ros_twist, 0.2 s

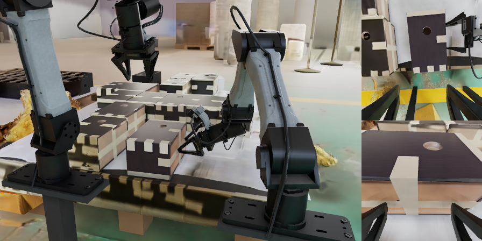R 406 68 64, -7 91 -41, 100 8 2, 90. L 295 170 294, 30 0 -95, 1 -100 0, 64. Camera -474 -203 430, 91 30 -30, 31 -95 0

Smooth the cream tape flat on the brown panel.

right_twist: {linear: {x: -0.004, y: 0.000, z: -0.011}, angular: {x: -0.01, y: 0.01, z: 0.01}}
right_gripper: {position: 0.090}
left_twist: {linear: {x: 0.000, y: 0.000, z: 0.000}, angular: {x: 0.00, y: 0.00, z: 0.00}}
left_gripper: {position: 0.065}
